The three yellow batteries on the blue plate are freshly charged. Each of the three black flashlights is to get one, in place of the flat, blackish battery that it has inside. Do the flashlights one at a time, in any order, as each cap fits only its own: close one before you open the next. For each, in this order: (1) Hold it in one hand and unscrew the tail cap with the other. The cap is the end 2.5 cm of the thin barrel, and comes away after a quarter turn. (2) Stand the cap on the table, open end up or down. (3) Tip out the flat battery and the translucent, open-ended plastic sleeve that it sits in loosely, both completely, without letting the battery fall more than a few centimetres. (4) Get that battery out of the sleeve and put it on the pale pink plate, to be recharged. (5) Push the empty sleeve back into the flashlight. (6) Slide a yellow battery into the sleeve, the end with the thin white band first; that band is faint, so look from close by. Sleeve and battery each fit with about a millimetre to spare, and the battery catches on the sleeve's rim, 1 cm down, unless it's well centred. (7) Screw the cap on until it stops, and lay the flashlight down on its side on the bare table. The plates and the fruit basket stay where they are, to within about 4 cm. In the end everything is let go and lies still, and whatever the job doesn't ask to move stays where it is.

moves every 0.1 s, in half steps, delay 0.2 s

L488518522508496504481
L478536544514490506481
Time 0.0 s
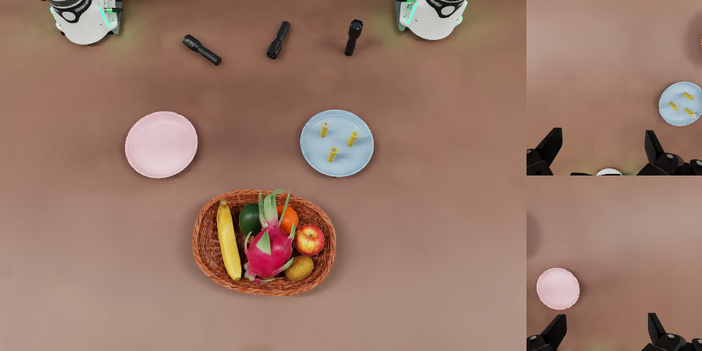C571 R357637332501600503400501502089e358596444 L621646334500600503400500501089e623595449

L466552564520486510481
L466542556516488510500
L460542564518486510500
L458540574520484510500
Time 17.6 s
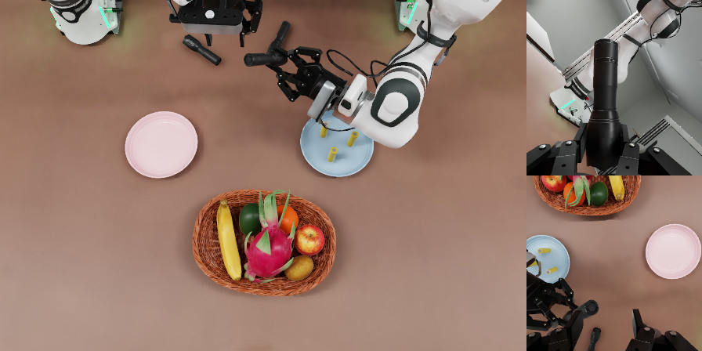C571 R479663373500600500400500504058e381600441 L500702393415485551544427552038e603615413

L438490456458486540490
L438490456458484540490
L438490456458484540490
L438490456460482540490
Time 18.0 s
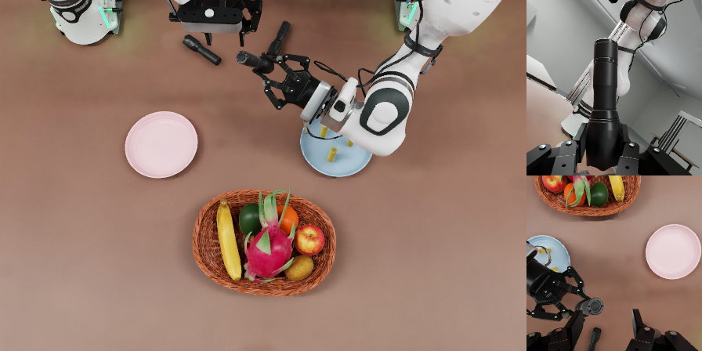C571 R479662373500600500400500504058e381600441 L492699387415479548552448568038e601619409

L454496468470488528490
L456496470472488526490
L458496472474488524490
L458494472474488526490
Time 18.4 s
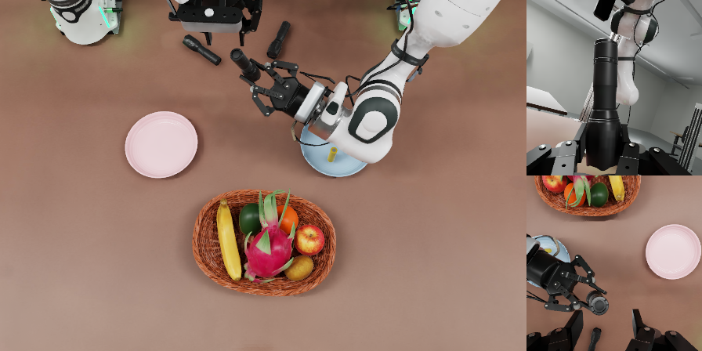C571 R479662373500600500400500504058e381600441 L486697381415473546552470580038e599624406

L466498480480492520490
L468500484482492516490
L472500484484492514490
L472500484484492514490
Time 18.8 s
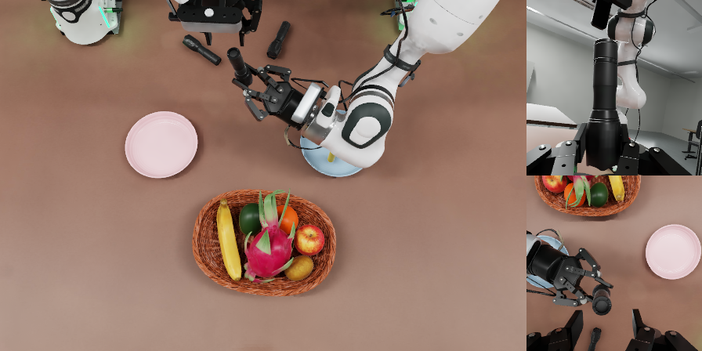C571 R479662373500600500400500504058e381600441 L482696378416470544550484585038e598627404

L472498486484492514490
L470500486484492514490
L470500486486492514490
L474502488488494512490
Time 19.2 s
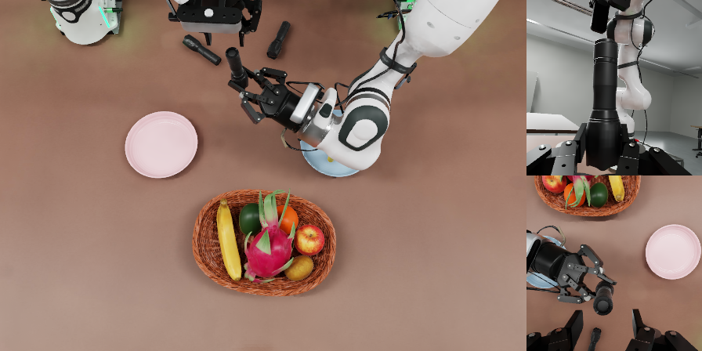C571 R479662373500600500400500504058e381600441 L480695376416468543548492587038e597628403

L478504492492496510490
L482506494494498506490
L484506496496498506490
L486504496496498504490
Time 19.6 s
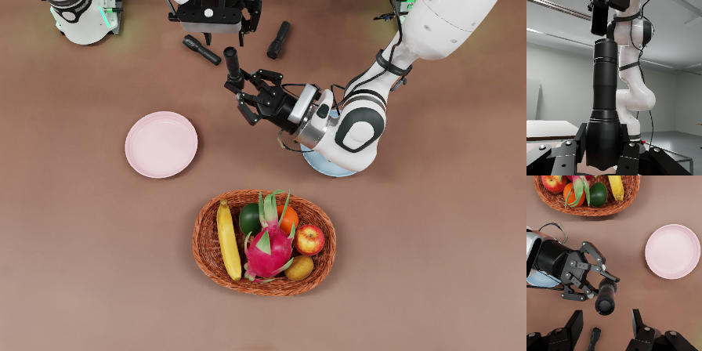C571 R479662373500600500400500504058e381600441 L478695374416467543546497589038e596629402

L486504498496498504490
L488504498
L490504498
L494504498
